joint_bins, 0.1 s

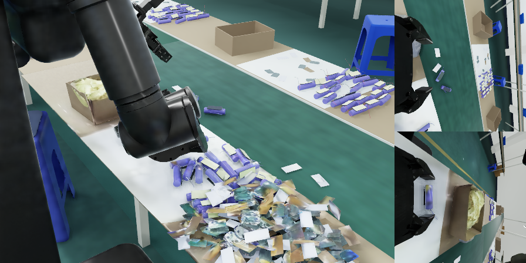R joints -9 -20 62 -90 5 12 41, 221 137 20, -14 81 -57, 99 16 0, 90. L joints 12 12 3 -133 -11 77 -29, 424 262 151, 66 -17 -73, -24 -97 0, 105. Camera -246 -875 655, 49 71 -51, 82 -57 0

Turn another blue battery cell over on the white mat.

128 129 128 131 128 126 128 202 128 128 128 128 128 128 128 250
